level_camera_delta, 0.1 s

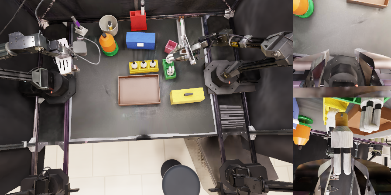R 123 856 375, -88 39 -25, 32 13 -94, 27. L -321 767 302, 15 99 3, 21 0 -98, 47. Camera 1020, 0 98 19, 100 0 0

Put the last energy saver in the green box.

R505510512487514502473 L500500500500500500499
